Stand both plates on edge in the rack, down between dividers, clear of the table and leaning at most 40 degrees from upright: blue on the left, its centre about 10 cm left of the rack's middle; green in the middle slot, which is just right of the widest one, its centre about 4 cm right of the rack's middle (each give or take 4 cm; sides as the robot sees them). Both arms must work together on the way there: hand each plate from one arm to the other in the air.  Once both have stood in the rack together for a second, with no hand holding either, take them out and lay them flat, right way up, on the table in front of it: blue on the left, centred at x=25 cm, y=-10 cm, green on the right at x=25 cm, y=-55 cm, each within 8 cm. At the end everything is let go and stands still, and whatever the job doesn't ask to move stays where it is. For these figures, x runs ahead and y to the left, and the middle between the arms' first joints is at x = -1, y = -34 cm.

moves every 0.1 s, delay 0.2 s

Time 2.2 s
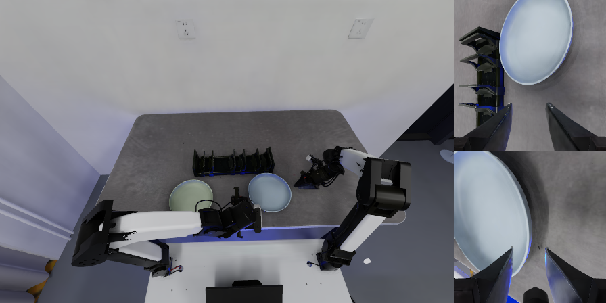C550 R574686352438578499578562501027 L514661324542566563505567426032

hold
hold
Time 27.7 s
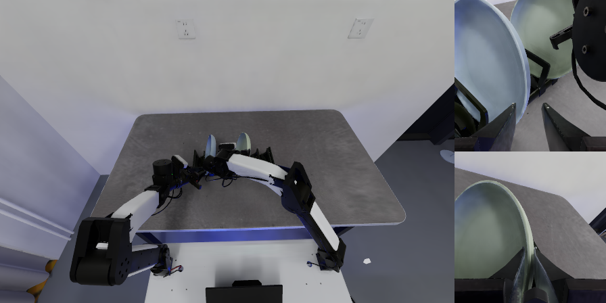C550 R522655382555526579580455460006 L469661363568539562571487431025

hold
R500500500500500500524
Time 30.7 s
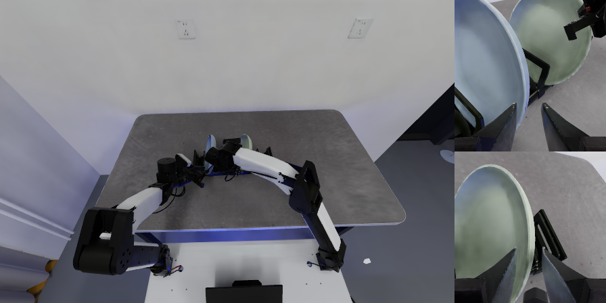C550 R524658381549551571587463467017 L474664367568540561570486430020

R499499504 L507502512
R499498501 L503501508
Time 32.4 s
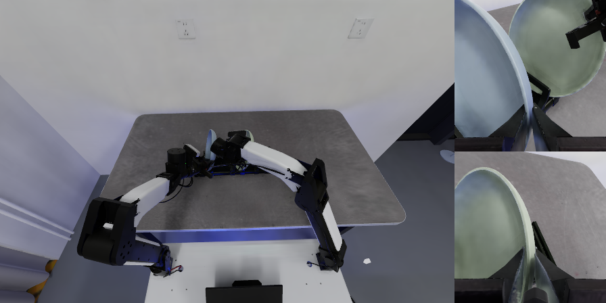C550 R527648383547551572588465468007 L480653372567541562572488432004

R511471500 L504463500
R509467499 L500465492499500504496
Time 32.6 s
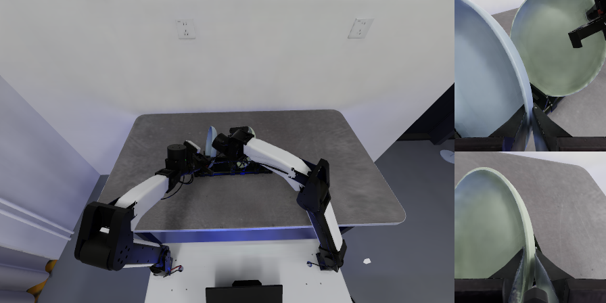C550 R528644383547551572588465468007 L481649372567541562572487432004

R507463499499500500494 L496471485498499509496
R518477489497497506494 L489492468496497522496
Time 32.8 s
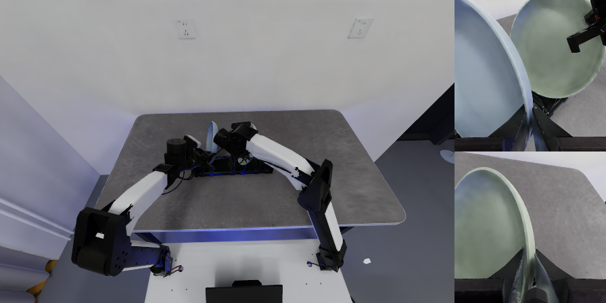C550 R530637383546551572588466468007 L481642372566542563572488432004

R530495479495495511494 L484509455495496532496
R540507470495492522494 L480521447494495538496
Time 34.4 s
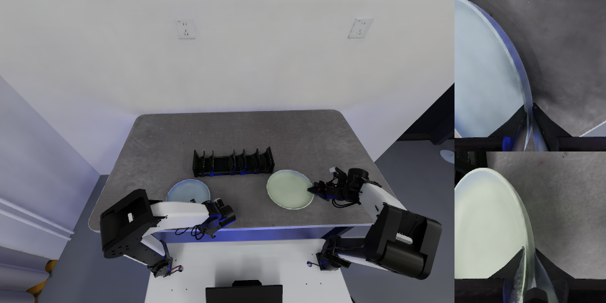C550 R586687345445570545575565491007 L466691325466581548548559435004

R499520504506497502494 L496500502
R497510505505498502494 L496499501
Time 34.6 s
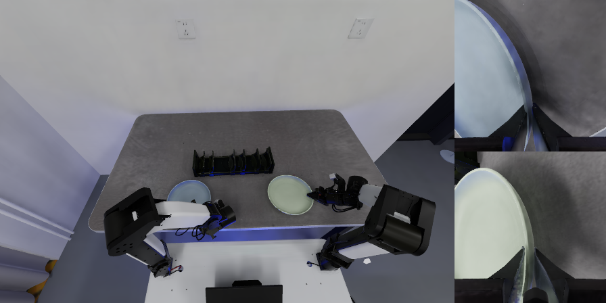C550 R586694344442568545574567494007 L466692326466580548548559435004

R497504503504499502494 L496499501
R497500502503499502494 L496499501
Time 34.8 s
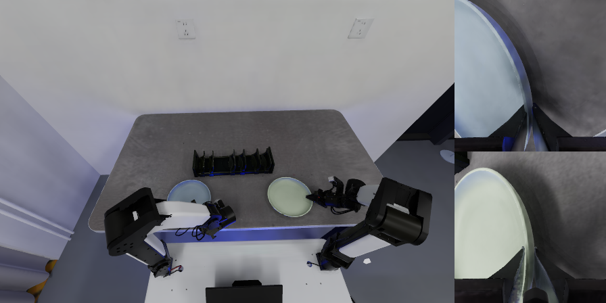C550 R586697345442567545574567495007 L466692326466580549548559436004

R498500501 L497499501
R498499500 L497499501
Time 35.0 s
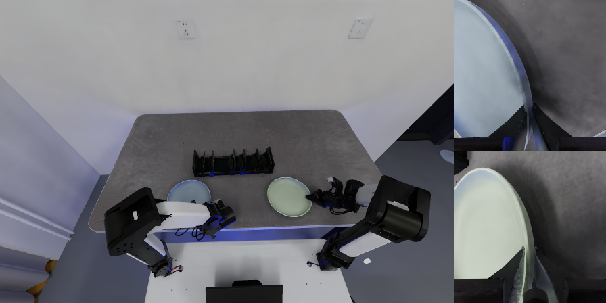C550 R586697345441566546574568496007 L466692326465580549548560436004

R498499500 L498499501
R499498500
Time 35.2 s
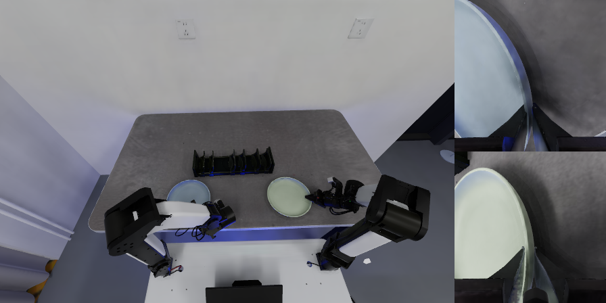C550 R586697345441566546573568496007 L465692326465580549548560436004

R499498500
R498499500
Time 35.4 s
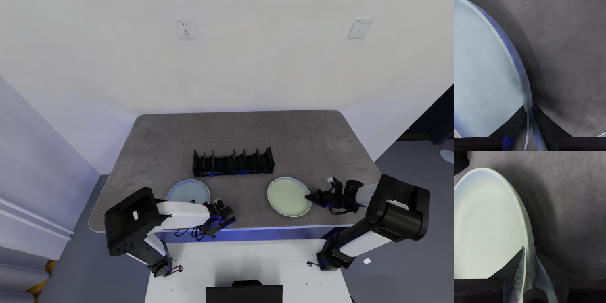C550 R586697345441566546573568497007 L465692326465580549548561437004

R498499500
hold
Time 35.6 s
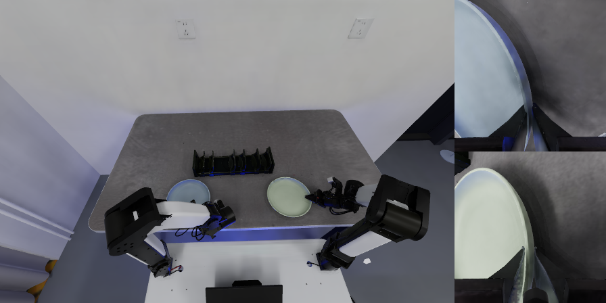C550 R586697345441566546573568497007 L465692326465579549548561437004

hold
hold
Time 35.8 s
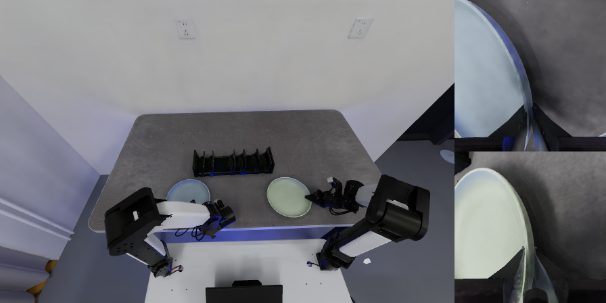C550 R586697345440566546573568498007 L465692326465579549548561437004

hold
hold
hold
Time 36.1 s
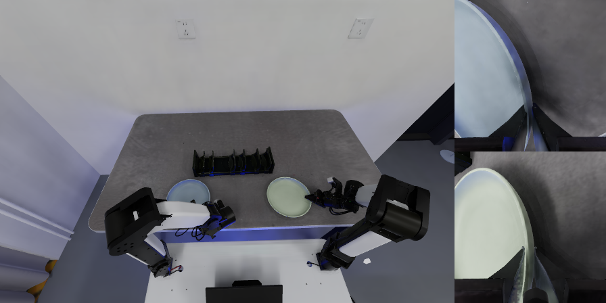C550 R586697345440565546573568498007 L465692326465579549548561437004

hold
R500500500500500500514 L500500500500500500516
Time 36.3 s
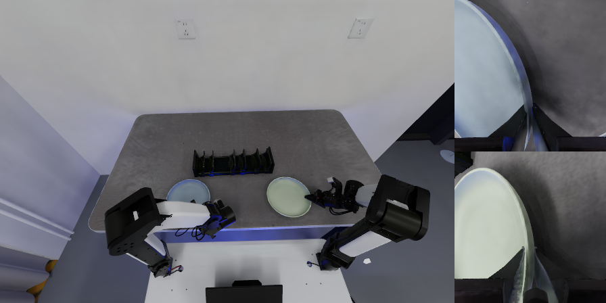C550 R586697345440565546573568498007 L465692326465579549548561437004

R500500500500500500514 L500500500500500500516
R500500500500500500510 L500500500500500499512
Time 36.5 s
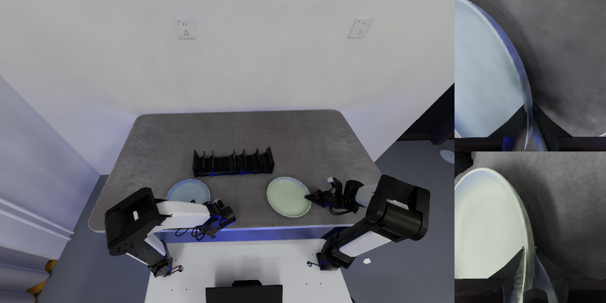C550 R586697345440565546573569498009 L465692326465579550548561437007

hold
R501501500 L500502498
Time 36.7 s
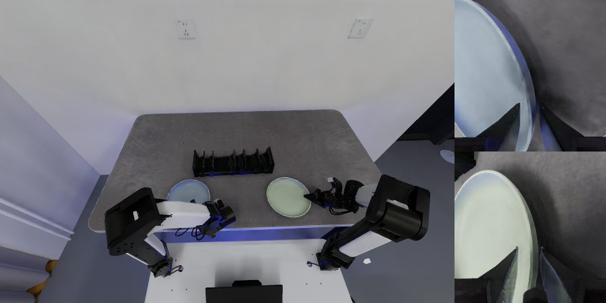C550 R585696345439564547572569499019 L465692326464579550548562437018

R501501500 L500502498
R502501500 L501501498
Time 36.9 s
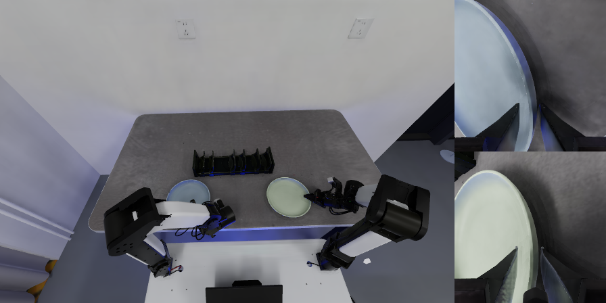C550 R585696345439564547572569499019 L465692326464579550548561437018

R506496496500501499505 L503494495499500500505
R509489493500500499505 L506486492499500500505
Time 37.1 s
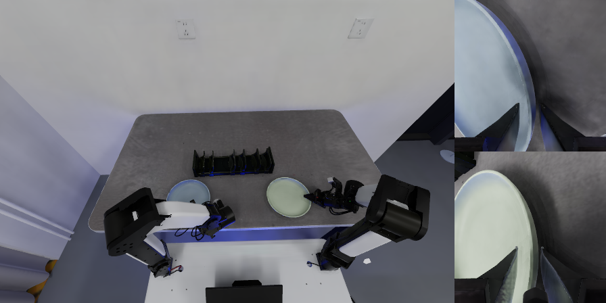C550 R586696345440564547572569498020 L465692326465579550548561437019

R515472486500499499524 L509467485500500500525
R519458481499499500522 L510452480500499500523
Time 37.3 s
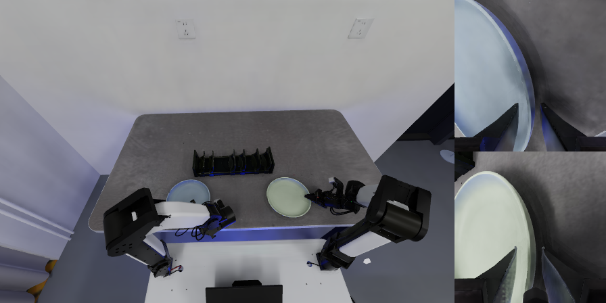C550 R587695345440565548573569498023 L466690325465579550548561437022

R514458481499499501527 L506454482500499501526
R507465483499498502516 L501463486499498502516
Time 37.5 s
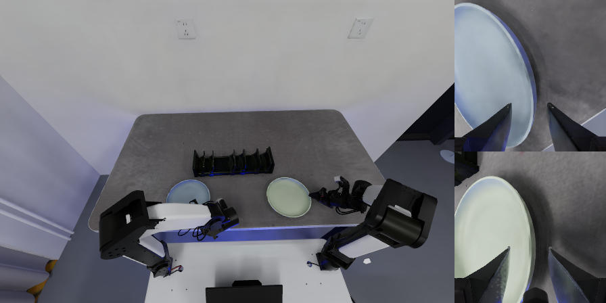C550 R594685342442565549574567498047 L471678321467580551548560437047

R501481490499498502508 L498481492499498502508
R498493495 L498493497
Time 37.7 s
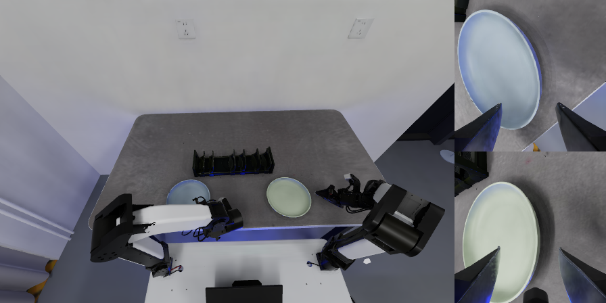C550 R595680340441565548573568498058 L471673320466580550548561437058

R498499498 L498499499
R499499499
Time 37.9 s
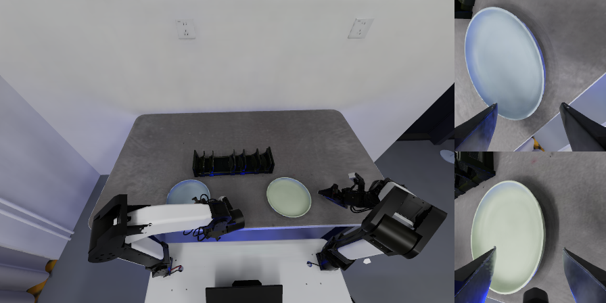C550 R595678339441565547573568498059 L471672319465580550548561437059

R499499499
R499499499
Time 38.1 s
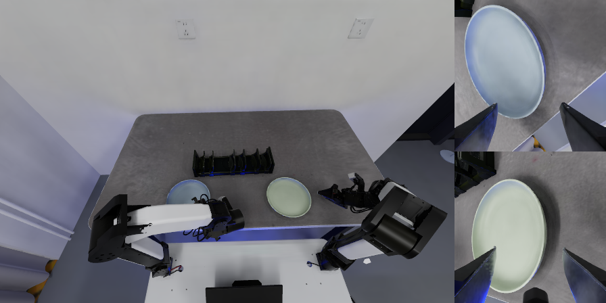C550 R595678339440565547573568498059 L471672319465579550548561437059

hold
hold
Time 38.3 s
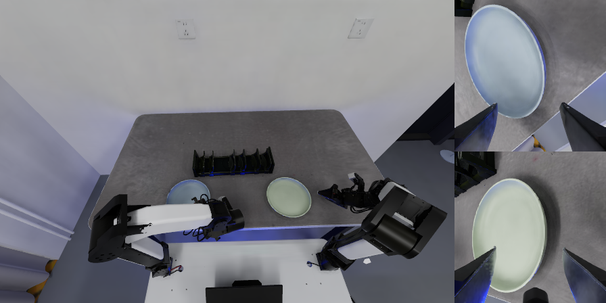C550 R595678338440565547573569498059 L471672319465579550549561437059

hold
hold
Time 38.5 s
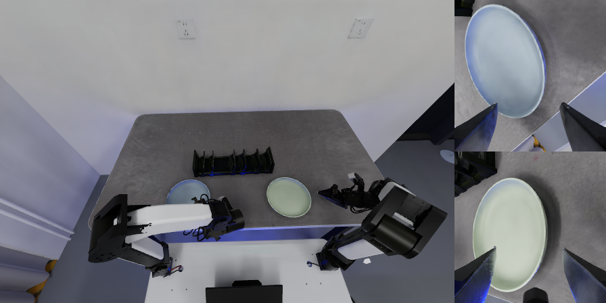C550 R595678338440565547573569498059 L471672319465579550549561437059

hold
hold
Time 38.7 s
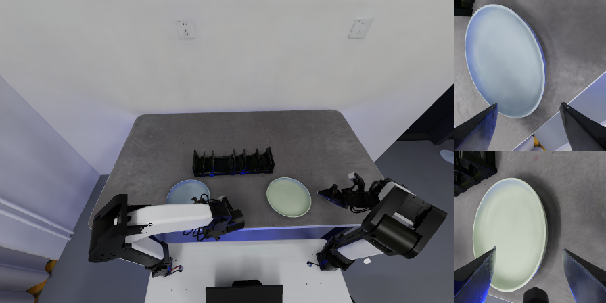C550 R595678338440565547573569498059 L471672319465579550549561437059

hold
hold
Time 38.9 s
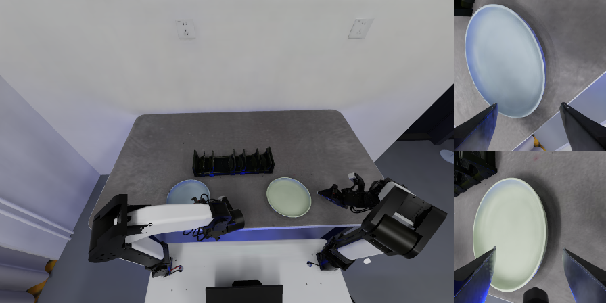C550 R595678338440565547573569498059 L471672319465579550549561437059

hold
hold
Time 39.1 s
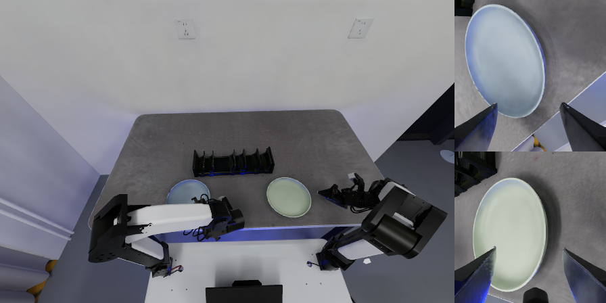C550 R595678338440565547573569498059 L471672319465579550549561437059

hold
hold
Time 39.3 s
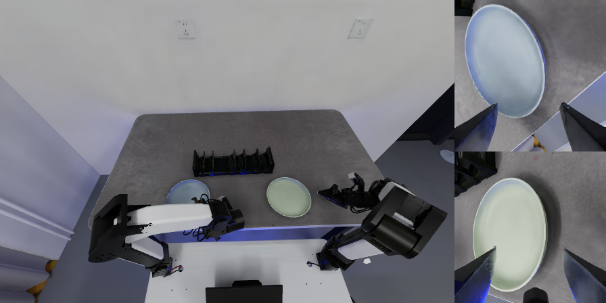C550 R595678338440565547573569498059 L471672319465579550549561437059

hold
hold
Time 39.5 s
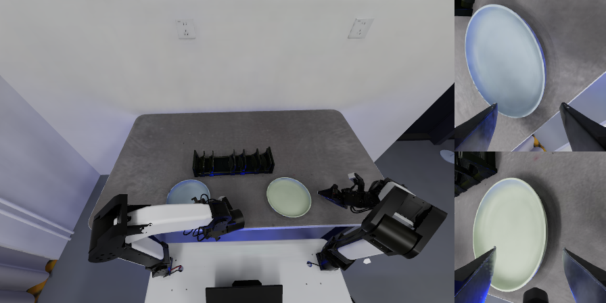C550 R595678338440565547573569498059 L471672319465579550549561437059

done
